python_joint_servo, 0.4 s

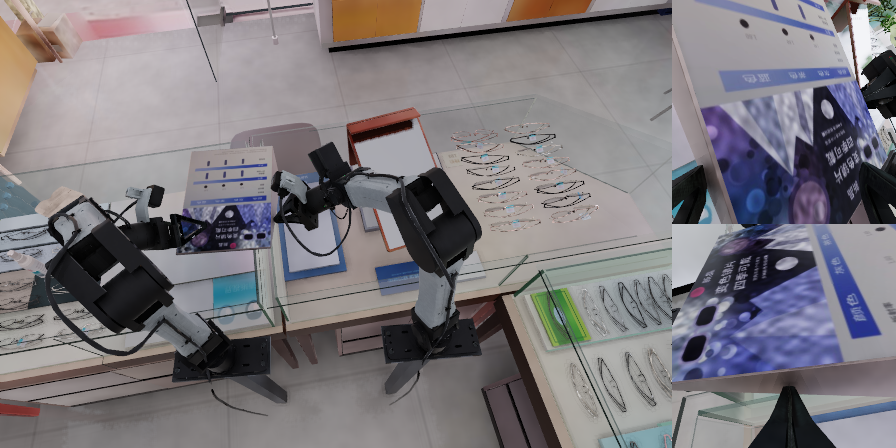R joints 30 103 59 -10 -52 -33, 282 87 316, -8 87 -49, 98 -3 -21, 0. L joints 42 92 60 -72 55 58, 261 282 346, 45 -70 -56, -33 -71 62, 98. Camera -177 -27 1090, 49 -2 -87, -8 -100 -2
right.servo_j([0.527, 1.791, 1.031, -0.167, -0.909, -0.567])
right.gripper.move(0.000)
left.servo_j([0.739, 1.608, 1.053, -1.260, 0.956, 1.020])
left.gripper.move(0.098)

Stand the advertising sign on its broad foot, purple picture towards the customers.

right.servo_j([0.503, 1.835, 1.259, -0.390, -1.003, -0.416])
left.servo_j([0.637, 1.659, 1.275, -1.353, 0.995, 0.598])
